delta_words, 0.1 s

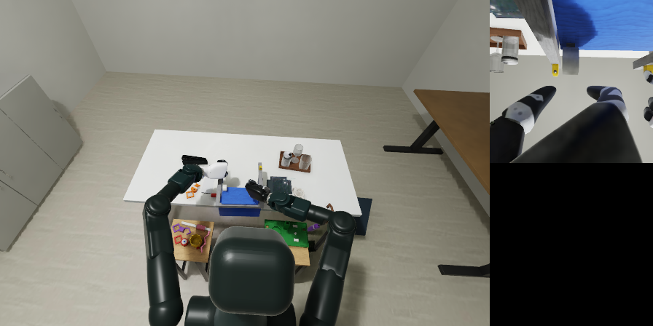R 75 919 592, -1 50 86, -100 1 -1, 34, tips 8 70 188, 24 123 187, 7 87 132, -14 98 127, -34 112 121. L -110 961 714, 6 76 65, 100 -4 -5, 43, tips 9 94 187, 0 142 196, 15 94 146, 37 102 140, 57 114 132. Camera 1134, 2 78 62, 100 -2 0

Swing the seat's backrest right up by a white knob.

R right 2 down 15 away 2 tipright 1 open 6t500500500i500499500 L down 16 near 1 tipnear 1 close 3t500500500i500500500
